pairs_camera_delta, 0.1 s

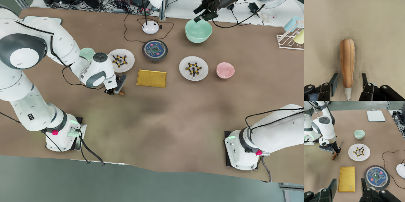R 202 -389 778, -71 23 66, 8 -91 40, 49. L -253 -72 1150, -1 41 91, -40 83 -38, 46. Camera 1044, 1 -40 -92

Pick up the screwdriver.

R: position x=+0 y=+0 z=+0 grip=-1 | L: position x=+1 y=-2 z=+2 rotation rx=+0.3 ry=+0.4 rz=-0.1 grip=-1
